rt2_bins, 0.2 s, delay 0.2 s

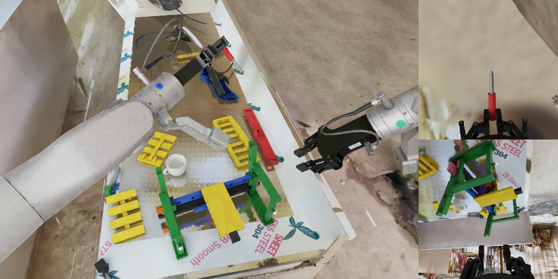R 419 -164 285, 18 64 -74, -97 24 -3, 29. L 618 -22 428, 68 -72 13, 55 38 -74, 10. Camera 121 71 694, 68 -10 -73, -15 -99 0

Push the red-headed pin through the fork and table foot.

0 128 128 128 128 128 128 148 117 129 126 125 134 133 255
